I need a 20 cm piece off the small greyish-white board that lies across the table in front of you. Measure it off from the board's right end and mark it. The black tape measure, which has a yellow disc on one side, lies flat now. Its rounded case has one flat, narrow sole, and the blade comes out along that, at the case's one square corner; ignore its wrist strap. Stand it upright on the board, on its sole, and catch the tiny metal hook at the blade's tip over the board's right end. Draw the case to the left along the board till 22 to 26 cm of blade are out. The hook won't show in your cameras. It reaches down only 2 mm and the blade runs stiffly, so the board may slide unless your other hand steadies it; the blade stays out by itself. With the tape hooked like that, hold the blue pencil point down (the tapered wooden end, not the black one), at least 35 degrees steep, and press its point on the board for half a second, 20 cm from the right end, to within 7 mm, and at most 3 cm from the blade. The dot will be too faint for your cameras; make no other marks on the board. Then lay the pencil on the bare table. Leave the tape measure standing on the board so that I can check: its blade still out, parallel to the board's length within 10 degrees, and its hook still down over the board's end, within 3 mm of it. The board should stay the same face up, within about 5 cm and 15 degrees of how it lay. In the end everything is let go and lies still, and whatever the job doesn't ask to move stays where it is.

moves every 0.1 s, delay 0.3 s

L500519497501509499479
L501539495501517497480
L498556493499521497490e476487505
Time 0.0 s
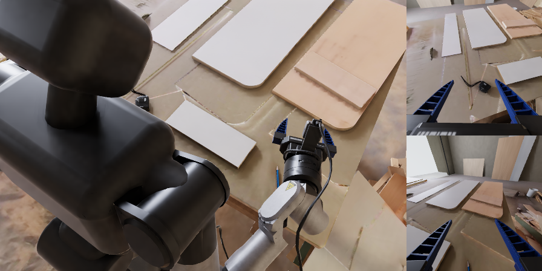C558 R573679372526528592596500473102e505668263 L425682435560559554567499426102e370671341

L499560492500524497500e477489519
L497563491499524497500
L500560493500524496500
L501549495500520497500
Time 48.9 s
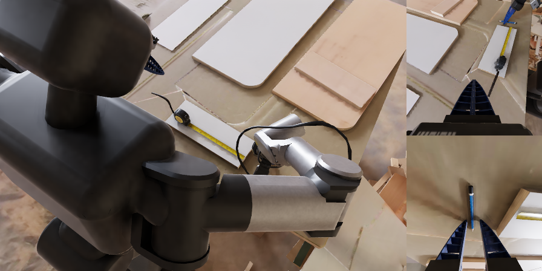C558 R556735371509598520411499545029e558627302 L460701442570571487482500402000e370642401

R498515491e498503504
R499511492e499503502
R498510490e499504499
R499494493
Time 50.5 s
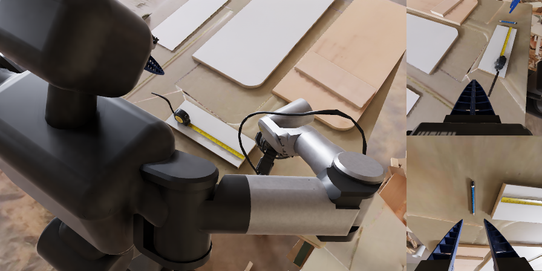C558 R556719369508598517411499546049e561617298 L460701442570571487482500402000e370642401

hold
hold
hold
hold
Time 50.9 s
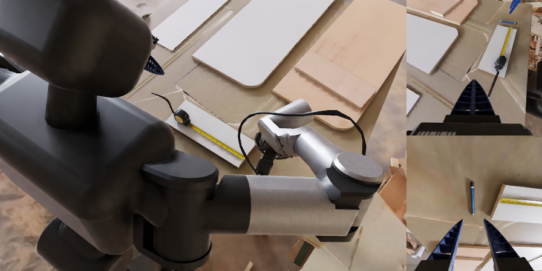C558 R555719369508598517411499546049e561617298 L460701442570571487482500402000e370642401

hold
hold
hold
hold
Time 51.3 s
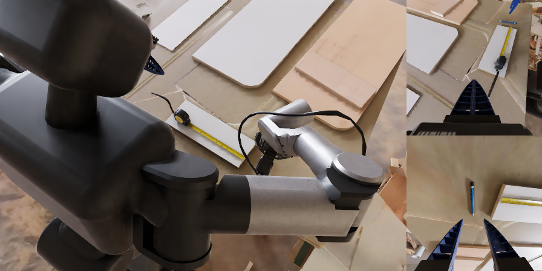C558 R555719369508598517411499546049e561618298 L460701442570571487482500402000e370642401

hold
hold
hold
hold
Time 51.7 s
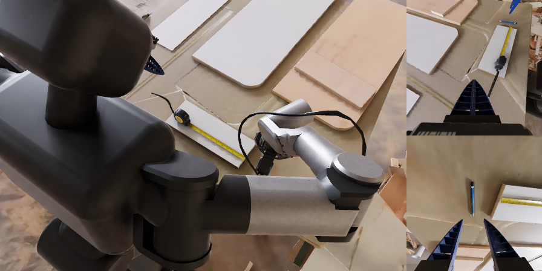C558 R555719369508598517411499546049e561618298 L460701442570571487482500402000e370642401

hold
hold
hold
hold
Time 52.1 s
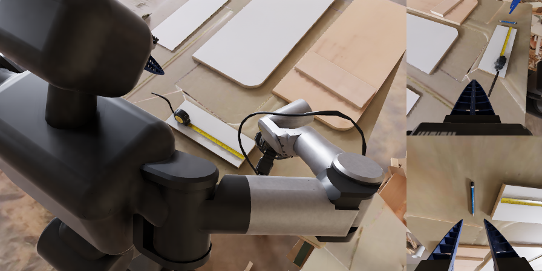C558 R555719369508598517411499546049e561618298 L460701442570571487482500402000e370642401

done
